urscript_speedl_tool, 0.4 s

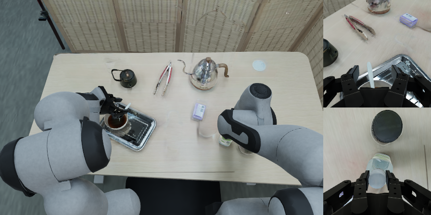R 318 993 395, 1 100 1, -20 1 -98, 30. L -188 1008 513, 63 68 37, 52 -2 -85, 60. Camera 1140, 0 89 45, 100 0 0

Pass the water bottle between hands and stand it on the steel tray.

speedl(in_tool([0.001, 0.000, -0.057, 0.00, 0.00, -0.01]), a=5) # right
rq_move(255) # right
speedl(in_tool([0.032, 0.142, 0.019, -0.59, 0.42, 0.50]), a=5) # left
rq_move(1) # left
